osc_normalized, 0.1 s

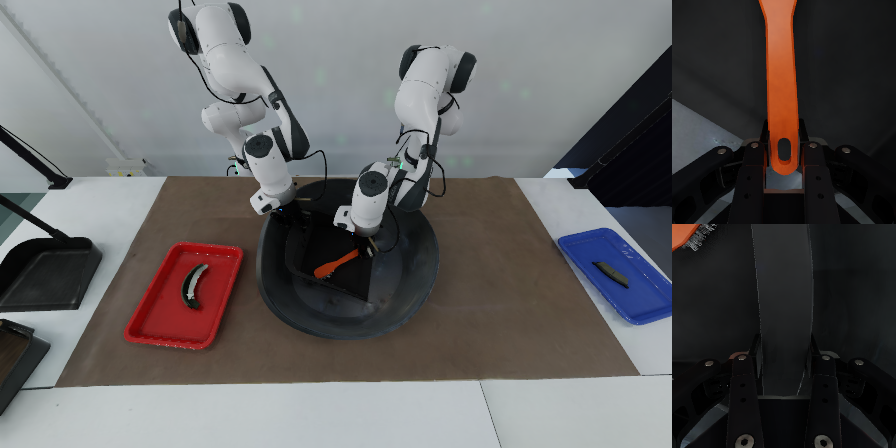R 489 -137 97, 4 18 -98, -22 -96 -19, 40. L 557 73 48, -2 0 -100, -91 -42 2, 24. Camera 977 -40 803, -58 4 -81, 3 100 3

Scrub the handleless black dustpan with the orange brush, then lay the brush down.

[0.000, 0.000, 0.000, 0.000, 0.000, 0.000, 1.00, -0.001, -0.001, -0.002, 0.001, -0.001, -0.234, 1.00]
